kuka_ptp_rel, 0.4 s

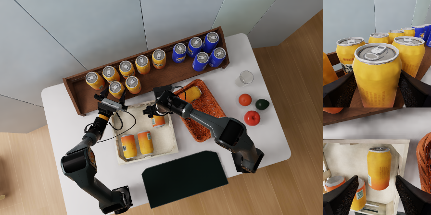R joints 44 125 -99 6 63 44, 324 21 110, 0 20 -98, -7 -98 -20, 71. L joints 3 126 -51 44 -64 -12, 479 176 134, 78 -60 -18, -61 -79 -1, 66. Camera 187 45 1152, 14 -4 -99, -28 -96 0

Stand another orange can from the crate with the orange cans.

R: GRIP(70.9)
L: PTP_REL {A1 -0.05, A2 0.81, A3 -0.40, A4 -0.19, A5 -0.21, A6 0.33}
L: GRIP(30.0)
